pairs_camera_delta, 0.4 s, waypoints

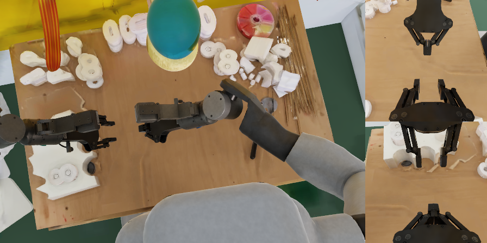R -101 18 1153, -74 19 64, -12 -98 16, 0. L -176 25 1125, 73 1 68, 12 98 -15, 32. Camera 1248, 0 -16 -99

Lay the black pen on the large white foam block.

R: position x=+36 y=+1 z=+5 rotation rx=+0.0 ry=+0.2 rz=+0.8 grip=+15 | L: position x=+1 y=+0 z=+0 rotation rx=-0.1 ry=+0.0 rz=+0.0 grip=+1
